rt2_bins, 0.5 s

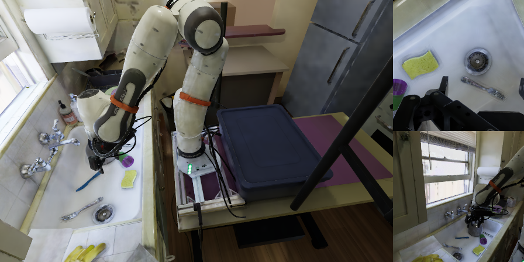R 353 65 177, 7 12 -99, 52 84 14, 88. Camera 49 618 865, -10 -72 -69, -99 14 0

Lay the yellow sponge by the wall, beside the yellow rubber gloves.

0 130 100 94 130 137 81 1
